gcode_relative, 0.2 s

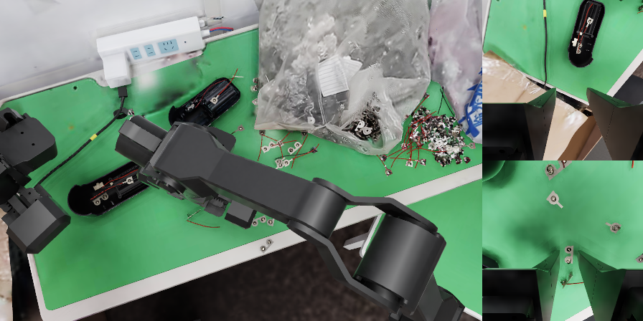R 289 18 12, 1 -1 -100, -68 -73 0, 22. L 339 243 149, 0 1 -100, -89 -46 -1, 39. Camera 141 2 767, 23 -8 -97, -32 -95 0

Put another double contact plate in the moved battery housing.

T1 G91 G1 X-0.3 Y-0.4 Z0.0 A-0.1 B0.3 C0.1 S0.9
T2 G91 G1 X0.0 Y0.0 Z0.0 A0.0 B0.0 C0.0 S39.6
